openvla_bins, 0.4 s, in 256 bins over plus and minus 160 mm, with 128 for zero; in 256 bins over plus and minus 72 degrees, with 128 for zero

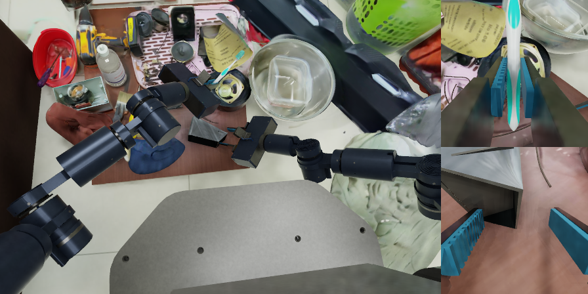R 21 -33 985, -69 -12 72, 47 -83 31, 56. L -21 -190 874, 49 -31 81, 68 72 -14, 11. Camera 974, 10 -22 -97

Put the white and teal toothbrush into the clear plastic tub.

145 125 85 119 107 128 156 128 128 128 128 128 128 0
